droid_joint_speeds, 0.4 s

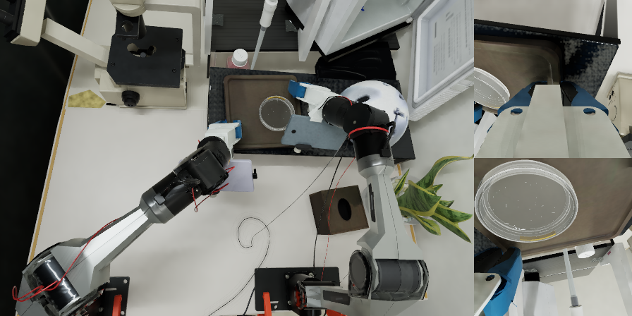R joints -5 98 -86 20 47 -51, 517 -261 177, 60 15 -79, 2 98 19, 10. L joints -52 115 -107 17 60 -101, 407 -83 172, 48 -27 -83, 5 96 -28, 11. Camera 152 -5 854, 24 -13 -96, -3 -99 13

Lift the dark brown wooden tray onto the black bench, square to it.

[0.01, -0.01, 0.03, -0.03, -0.04, 0.02, 1.00, 0.00, -0.01, 0.04, 0.00, -0.03, 0.00, 1.00]
